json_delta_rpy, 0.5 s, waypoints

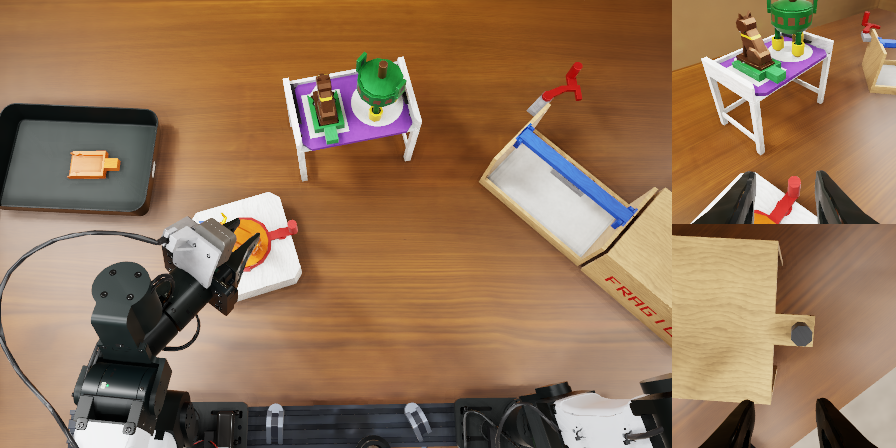R 104 -561 203, 21 -15 -97, -67 -74 -3, 32. L 239 140 200, 76 -58 -30, -61 -80 -1, 31. Camera 29 22 903, 30 0 -95, -1 -100 0

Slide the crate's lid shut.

{"right": {"position": {"x": -4.1, "y": -5.9, "z": -20.0}, "rotation": {"roll": -0.5, "pitch": 1.3, "yaw": -2.9}, "grip": 0.35}, "left": {"position": {"x": -0.3, "y": -0.5, "z": 0.1}, "rotation": {"roll": 0.1, "pitch": 0.1, "yaw": 0.2}, "grip": 0.31}}
